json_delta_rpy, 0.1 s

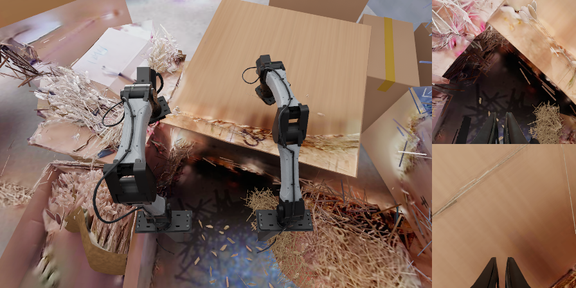R 512 -214 582, 17 -24 -96, -83 -55 -1, 9. L 339 242 718, 37 1 -93, 39 -91 14, 8. Camera -177 44 1455, 47 -1 -88, -1 -100 1

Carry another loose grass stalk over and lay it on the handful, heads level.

{"right": {"position": {"x": 0.7, "y": -19.2, "z": -0.9}, "rotation": {"roll": -2.0, "pitch": -2.2, "yaw": -5.6}}, "left": {"grip": 0.09}}
